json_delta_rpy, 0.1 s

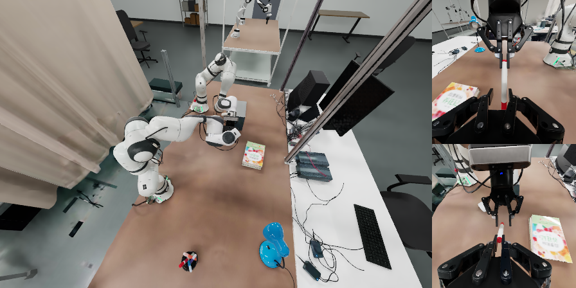R 411 -91 263, -7 57 -82, 99 10 -1, 14. L 413 -26 219, 9 -82 -57, -99 -11 0, 42. Camera 477 -759 1137, -14 57 -81, 97 24 0

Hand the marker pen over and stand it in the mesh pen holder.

{"right": {"position": {"x": 0.2, "y": 0.0, "z": 0.4}, "grip": 0.00}, "left": {"position": {"x": -7.8, "y": 11.1, "z": -3.8}, "rotation": {"roll": 2.8, "pitch": 1.2, "yaw": 1.8}, "grip": 0.94}}
